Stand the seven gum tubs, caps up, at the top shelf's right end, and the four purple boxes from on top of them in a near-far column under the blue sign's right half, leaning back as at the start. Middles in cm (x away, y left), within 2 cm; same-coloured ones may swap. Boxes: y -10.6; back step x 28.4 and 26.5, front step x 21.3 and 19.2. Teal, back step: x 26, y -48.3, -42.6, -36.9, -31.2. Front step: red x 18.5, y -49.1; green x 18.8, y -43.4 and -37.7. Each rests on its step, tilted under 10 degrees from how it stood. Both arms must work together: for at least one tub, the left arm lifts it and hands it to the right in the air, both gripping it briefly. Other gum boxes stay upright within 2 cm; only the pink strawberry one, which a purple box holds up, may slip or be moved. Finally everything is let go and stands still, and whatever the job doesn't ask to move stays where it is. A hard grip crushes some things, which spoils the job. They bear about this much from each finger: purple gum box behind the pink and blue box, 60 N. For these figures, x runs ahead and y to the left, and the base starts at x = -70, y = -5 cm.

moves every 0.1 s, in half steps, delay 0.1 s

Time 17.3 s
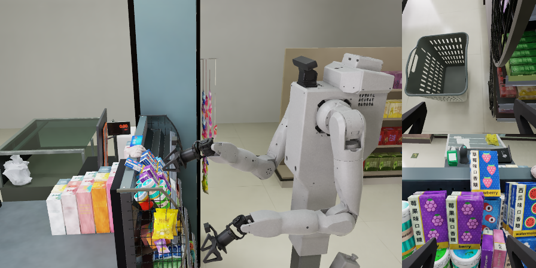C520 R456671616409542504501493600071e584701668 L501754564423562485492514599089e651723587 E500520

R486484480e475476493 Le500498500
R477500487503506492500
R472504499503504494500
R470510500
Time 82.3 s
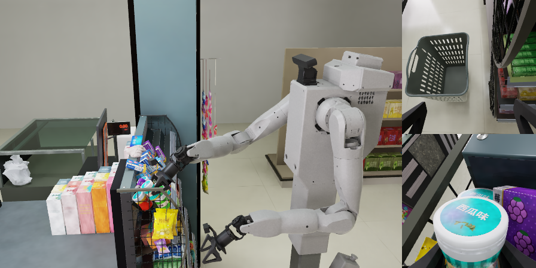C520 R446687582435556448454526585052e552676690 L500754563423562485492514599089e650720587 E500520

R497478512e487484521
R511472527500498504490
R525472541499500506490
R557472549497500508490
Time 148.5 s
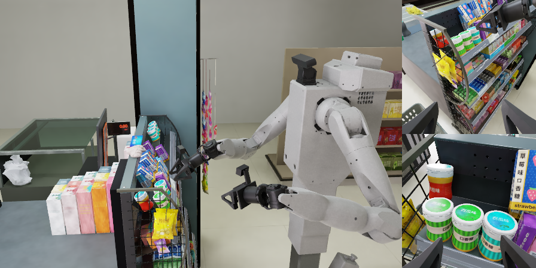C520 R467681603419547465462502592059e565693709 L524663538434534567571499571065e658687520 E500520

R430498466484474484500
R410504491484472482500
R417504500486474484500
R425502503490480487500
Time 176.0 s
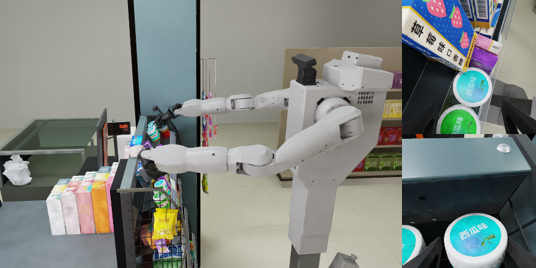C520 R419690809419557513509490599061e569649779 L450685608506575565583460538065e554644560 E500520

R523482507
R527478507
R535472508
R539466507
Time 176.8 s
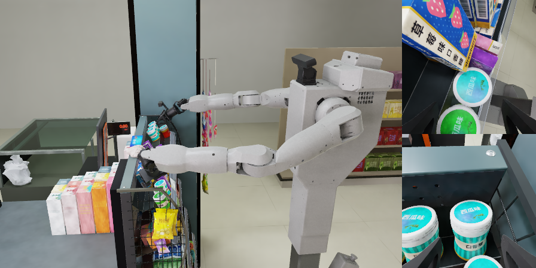C520 R429682808419557512508490599061e580645789 L450685608506575566583460538065e554644560 E500520

R504498504
R502498504
R502498504
R502498502
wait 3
R510492499 L504504504500504502500
R517486496 L507510507500508504500
R539472494 L510520515497510506500
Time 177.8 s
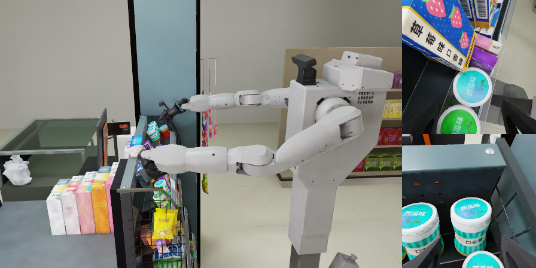C520 R430682808419558512508491599061e583644791 L450685608507575566584460537065e554645560 E500520

R555460494 L512528521497510506500
R569464480 L511534525498508502500
R574474468502500504500 L507538525
R581490443501498506500 L505532527
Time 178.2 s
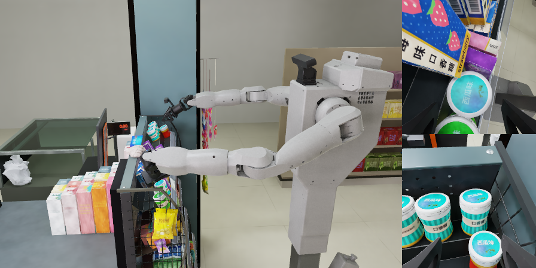C520 R440674804418556512509491599061e593639798 L452690612508576565587463533065e555647560 E500520

R587502428501498506500 L505524525e500502504
R585506413501492508500 L502512514500500500475e500494498
R578502406501488510500 L500498502500500502475
R564502401499484510500 L502496498498502500486
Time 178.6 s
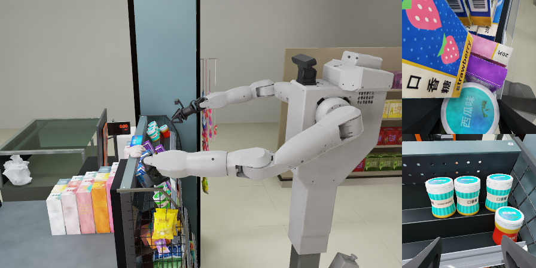C520 R455674788414551510507492599061e606631805 L452695616508576565587463533054e555648562 E500520

R551500393499478512500 L500496498500500500487
R543496390498476514500 L502498498500500500487
R542500384498474514500
R542500384498474514500 L500488496500500504490
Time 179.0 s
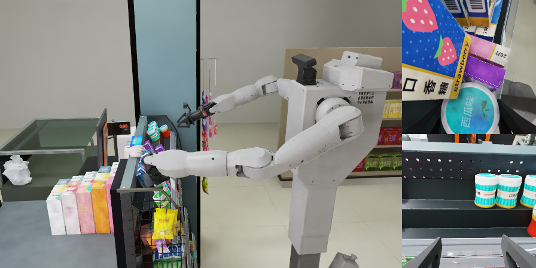C520 R465673766410542496493494600061e612626807 L452695616508576564587463533054e555648561 E500520

R542498384498474514500 L498482498499500506490
R542498384498474514500 L502474496499500510490
R542498384498474514500 L506466497498500514490e518490452
R540500382498476514500 L519458494500500514490e526492437
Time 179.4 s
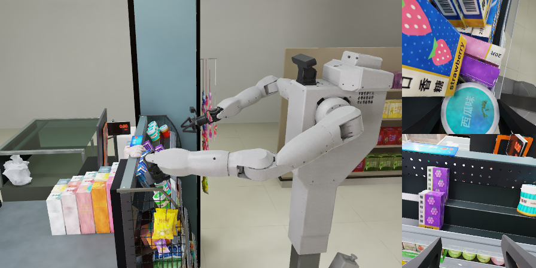C520 R472673746408534482478493597061e613626808 L453694616505577563588467533054e556648559 E500520

R540502380498478514500 L527454491501500512490
R541502376497478512500 L542454489499500506490
R541502376499480510500 L551450492
R539500378499482512500 L557452495504494502490
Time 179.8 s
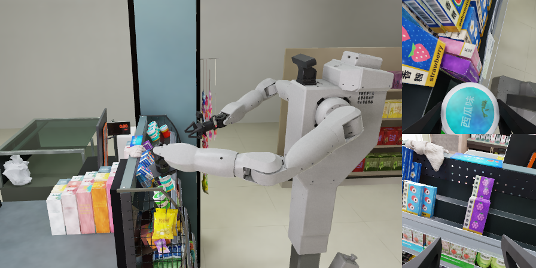C520 R480673721409524466463490592061e611631806 L459684615499578562591474533054e562647546 E500520

R541500376499480512500 L559454495505488505490
R541502376499480510500 L561464497506486503490
R541498378501482510500 L553474498506484503490
R541496376501484510500e470572466 L541480507506486503490
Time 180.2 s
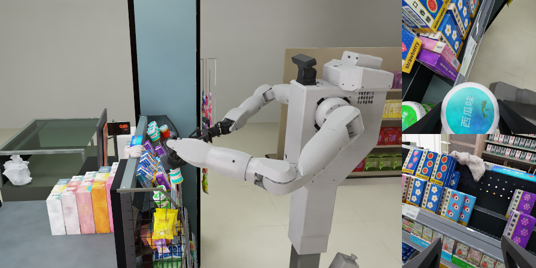C520 R488673699412517455453485587061e605641803 L469675615491576564588476541054e571650535 E500520

R541498374499482510500e468578462 L536484516504490500490e528502471
R537506388497484506500 L529488524504490502490e518468464
R534510403500486504500 L525474525504490504490
R505498426499492506500 L517464530503488508490
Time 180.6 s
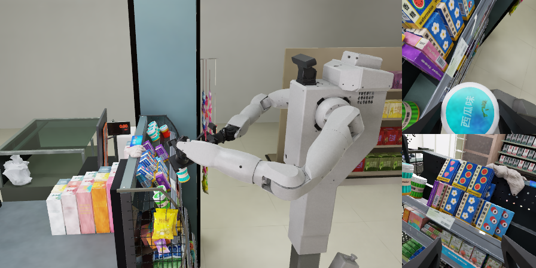C520 R495673677417512446445481581061e599654796 L477675619486574566584474547054e576650529 E500520

R481498439500496504500 L511462542505484509490
R473494459 L513474564505486507490
R475494473 L515486578505486507490
R488496486 L510488588505486509490
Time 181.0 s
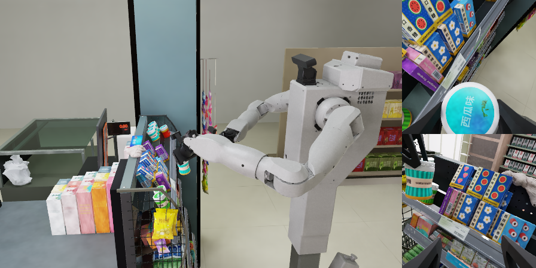C520 R493674666418510444443481580061e594662790 L477669626472571564579478558054e577647526 E500520

R492498497 L515494596507488507490
L514494598509488507490e479526538
L515494596509486505490e478516536
L510486582505488507490
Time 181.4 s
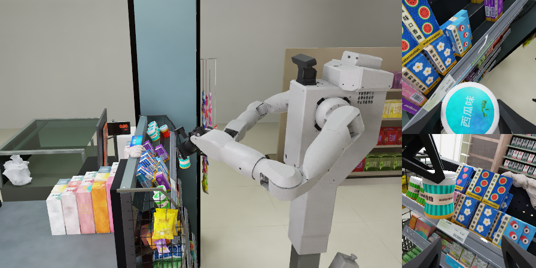C520 R491673665418510444443480580061e592662789 L478669640462567563573480565054e575653532 E500520

L505480575505488509490
L507482557507492505490
L509492541506496501490e483470504
L506500521e487462492
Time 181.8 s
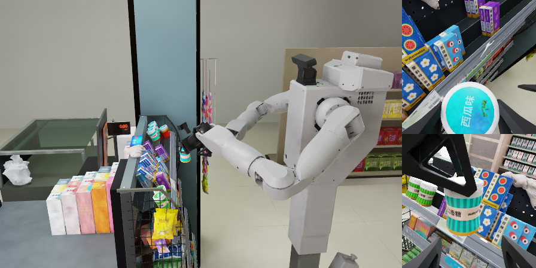C520 R491673666418510444443480580061e592662789 L480668655454564562568480571054e571656538 E500520

L494486499e491466491
L487470494501498506490
L492480497
L498492500
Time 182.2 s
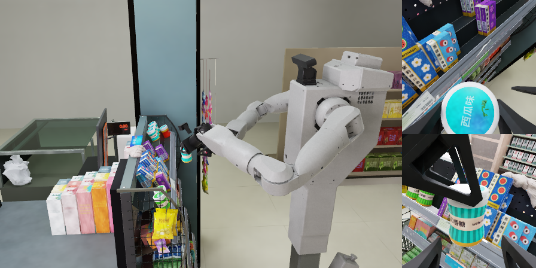C520 R491674665418510444443480580061e592662789 L480668657454564562568480571054e569652538 E500520

L500494500
L498494500
L498496498
hold
L500496500
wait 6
R495498495500500498507
R489500491500500496507
R478500479499502494500
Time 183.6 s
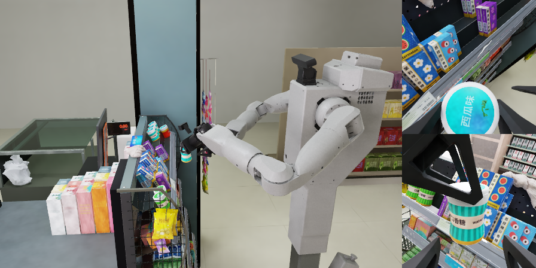C520 R491674665418511444443480580066e591663788 L480668656454564562568480571054e570652537 E500520

R471502470499502490500
R469500470499502494500
R469496474
R470500478
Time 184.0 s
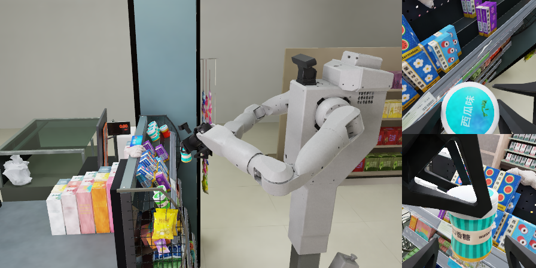C520 R485675660418515445443483580067e587667783 L480668656454564562568480571054e570652537 E500520

R470502480
R476502483
R480500485
R489498493500500498474
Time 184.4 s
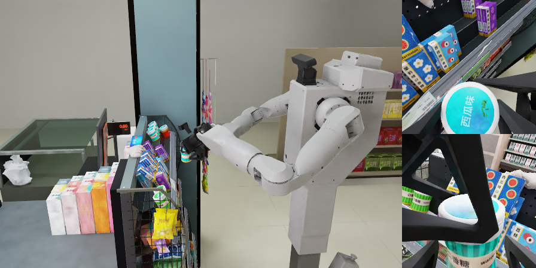C520 R481676657418514445443483581067e583669779 L480668656454564562568480571054e570652537 E500520

R496498498500500498474
R500498500500500500487
R500498500500500500494
R500498502500500500494
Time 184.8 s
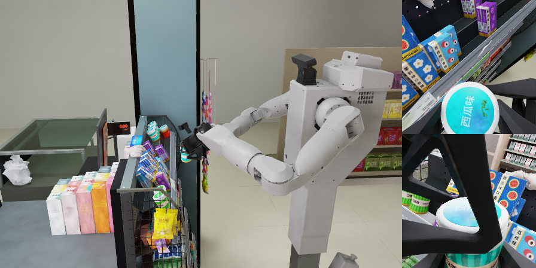C520 R479676656418515445443483580048e582670777 L480668656454564562568480571054e570652537 E500520

R500498500500500500494
R500498500500500500504
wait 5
L500498500500500500522
L500498500500500500522
L500498500500500500516e493462487
Le492452485
